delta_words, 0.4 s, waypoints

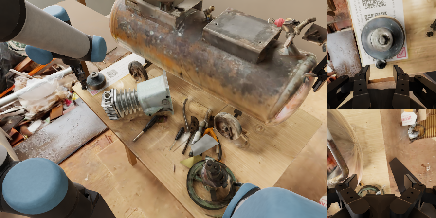R 396 421 354, -1 100 -1, 57 0 -82, 85. L -344 678 689, 1 100 0, 56 0 -83, 42. Camera 729, -1 79 62, 100 1 0

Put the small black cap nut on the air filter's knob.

R right 0 L down 29 tipaway 0 open 1
